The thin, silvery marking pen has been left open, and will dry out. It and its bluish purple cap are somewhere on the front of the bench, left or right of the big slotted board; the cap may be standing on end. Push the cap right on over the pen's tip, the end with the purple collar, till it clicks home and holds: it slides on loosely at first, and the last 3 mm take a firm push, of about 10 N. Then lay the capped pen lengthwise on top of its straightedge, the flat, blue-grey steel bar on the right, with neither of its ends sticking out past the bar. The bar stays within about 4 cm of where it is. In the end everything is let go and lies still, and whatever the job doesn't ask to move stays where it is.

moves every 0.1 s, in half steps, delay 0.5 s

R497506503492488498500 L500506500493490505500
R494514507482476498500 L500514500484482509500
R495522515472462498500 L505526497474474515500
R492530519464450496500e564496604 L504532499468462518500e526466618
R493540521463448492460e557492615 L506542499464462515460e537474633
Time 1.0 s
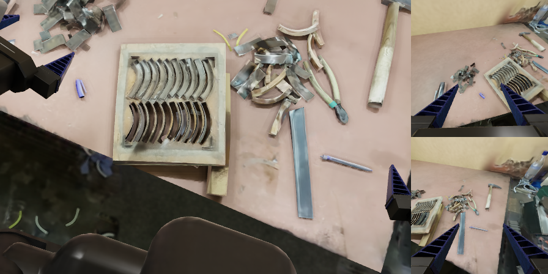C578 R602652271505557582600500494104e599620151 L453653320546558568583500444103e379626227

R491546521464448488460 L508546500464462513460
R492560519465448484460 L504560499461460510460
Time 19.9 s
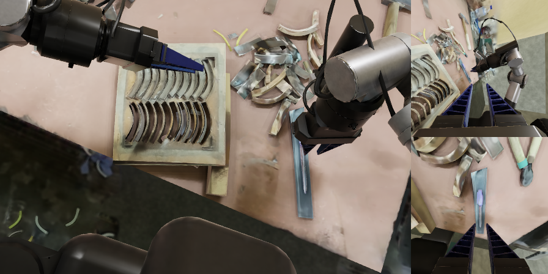C578 R573700284501598480600500504027e593616244 L513654309595530493528407474035e397624275

hold
hold
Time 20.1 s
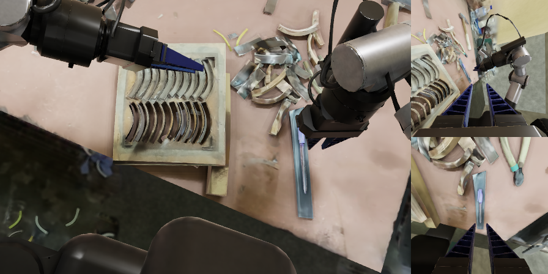C578 R573692286501598480600500504027e592614244 L513654309595530493528407474035e397624275

hold
hold
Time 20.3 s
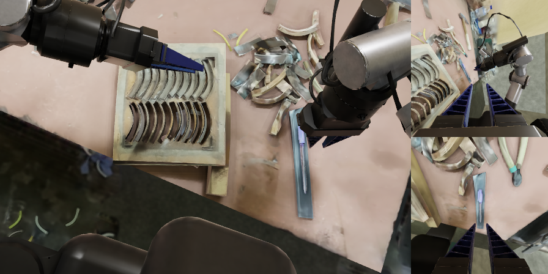C578 R573692286501598481600500504027e591613244 L513654309595530493528407474035e397624275

hold
hold
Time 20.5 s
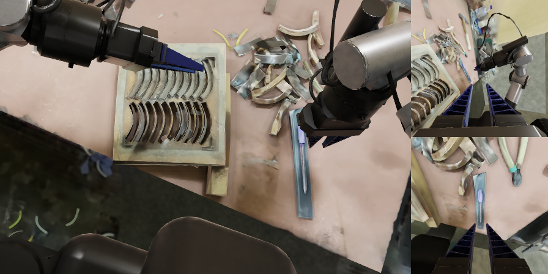C578 R573692286501598481600500504027e591613244 L513654309595530493528407474035e397624275

hold
hold
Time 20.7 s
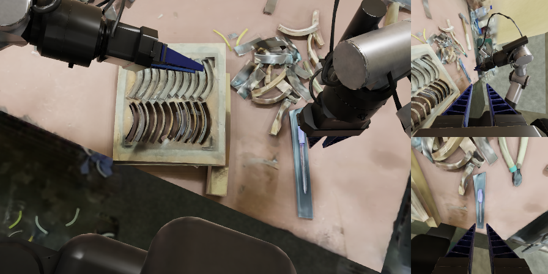C578 R573692286501598481600500504027e591613244 L513654309595530493528407474035e397624275

hold
hold
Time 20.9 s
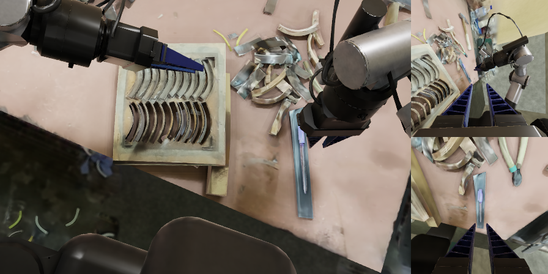C578 R573691286501598481600500504027e591613244 L513654309595530493528407474035e397624275

done
